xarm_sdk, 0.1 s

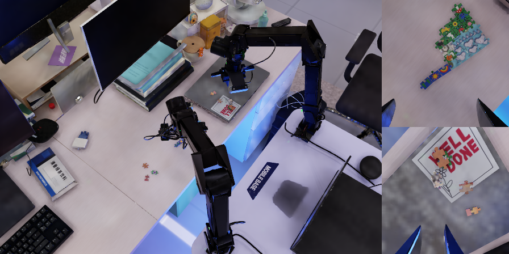R 331 -229 93, 0 0 -100, 63 77 0, 22. L 334 68 85, 25 -29 -92, -75 -66 0, 86. Camera -120 610 1219, 33 -43 -84, -79 -61 0
right.set_servo_cartesian([330.5, -228.7, 93.3, 179.8, -0.1, 140.7])
right.set_gripper_position(213)
left.set_servo_cartesian([333.7, 68.3, 84.8, 179.8, -22.4, -48.8])
left.set_gripper_position(841)

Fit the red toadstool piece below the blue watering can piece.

right.set_servo_cartesian([330.5, -228.7, 93.6, 179.7, 0.0, 140.7])
right.set_gripper_position(217)
left.set_servo_cartesian([334.1, 66.1, 87.5, 179.6, -23.2, -49.3])
left.set_gripper_position(848)
